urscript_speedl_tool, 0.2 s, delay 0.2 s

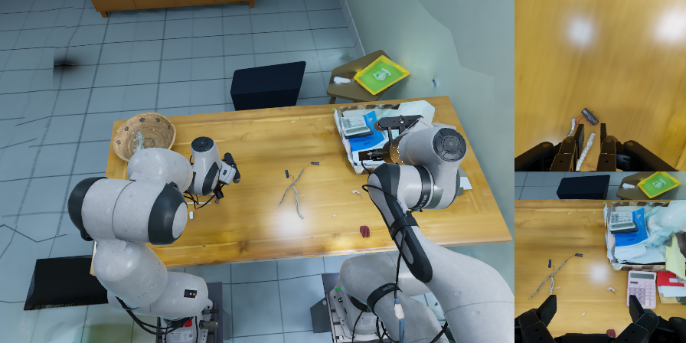R 360 831 509, -4 88 48, 100 1 8, 89. L -182 1143 531, 1 100 -1, 38 -1 -92, 24. Camera 1227, -2 88 48, 100 2 0

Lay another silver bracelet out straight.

speedl(in_tool([0.000, 0.000, 0.000, 0.00, 0.00, 0.00]), a=5) # right
rq_move(0) # right
speedl(in_tool([0.108, 0.076, 0.000, 0.00, 0.01, -0.24]), a=5) # left
rq_move(187) # left
